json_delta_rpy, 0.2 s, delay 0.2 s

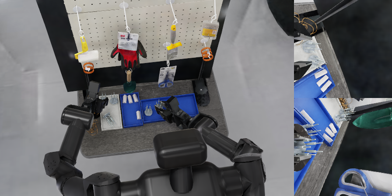R 542 -34 77, 73 50 -46, 56 -83 0, 30. L 601 251 119, 64 -31 -71, -44 -90 0, 44. Camera -262 144 1761, 45 -6 -89, -14 -99 0

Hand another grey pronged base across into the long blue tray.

{"right": {"position": {"x": 0.3, "y": 0.1, "z": -1.3}, "grip": 0.00}, "left": {"position": {"x": 0.0, "y": 0.0, "z": -0.4}}}
